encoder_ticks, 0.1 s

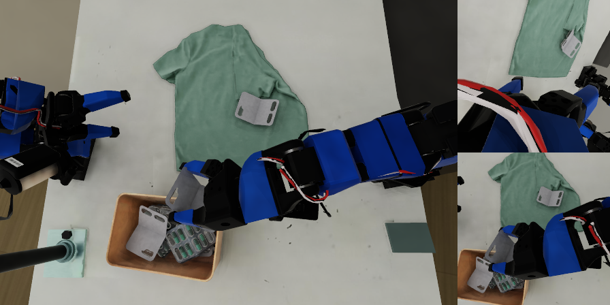R joints -4 21 -29 38 -113, -95 43 178, -25 84 -49, -92 -5 38, 60. L joints -15 -86 54 80 20, 20 166 136, 9 -65 -75, 39 -67 63, 74. Camera -108 -38 498, 23 7 -97, 3 -100 -7
2000,2289,1716,2480,759,60,1882,1072,2661,2963,2276,74

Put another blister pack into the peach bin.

1916,2451,1619,2295,764,53,1882,1072,2661,2963,2276,74
